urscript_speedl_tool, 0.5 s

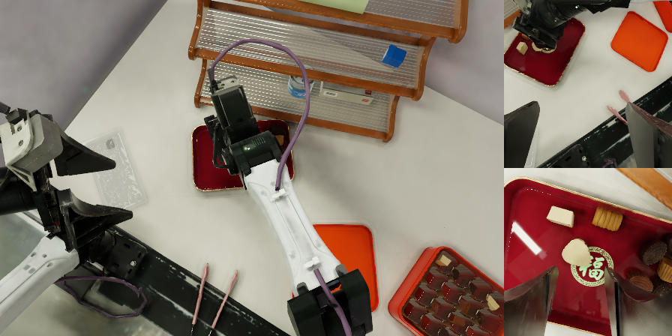R -39 695 255, -21 82 53, 93 1 36, 45. L -193 442 96, 84 44 33, 46 -24 -86, 86. Camera 761, 0 96 27, 100 0 0

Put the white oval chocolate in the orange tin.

speedl(in_tool([0.001, -0.003, 0.000, 0.00, 0.00, 0.00]), a=5) # right
rq_move(120) # right
speedl(in_tool([0.000, 0.000, 0.000, 0.00, 0.00, 0.00]), a=5) # left
rq_move(0) # left
